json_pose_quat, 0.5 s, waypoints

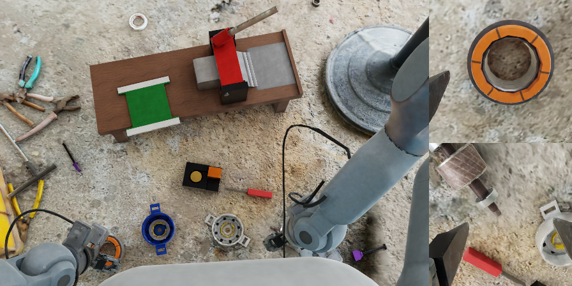R 192 -161 101, 4 12 -99, -51 86 8, 74. L 176 291 70, 15 -9 -98, -50 -87 0, 101. Camera 104 7 1197, 29 -2 -96, -5 -100 0
{"right": {"position": [0.192, -0.161, 0.101], "rotation": [0.038, -0.261, 0.963, 0.053], "gripper": 0.074}, "left": {"position": [0.176, 0.291, 0.070], "rotation": [0.024, 0.962, -0.257, 0.086], "gripper": 0.101}}

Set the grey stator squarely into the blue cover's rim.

{"right": {"position": [0.179, -0.215, 0.073], "rotation": [0.093, -0.492, 0.864, 0.051], "gripper": 0.075}}
